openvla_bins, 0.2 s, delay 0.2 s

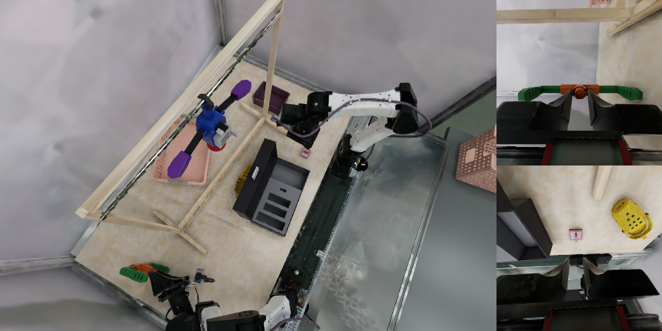R 234 -89 968, 0 29 96, 46 -85 25, 30. L -307 359 823, -47 -84 28, 0 31 95, 34. Camera 1007, 0 -31 -95

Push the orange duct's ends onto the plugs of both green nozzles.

128 128 125 128 128 128 99 128 128 128 128 128 128 0
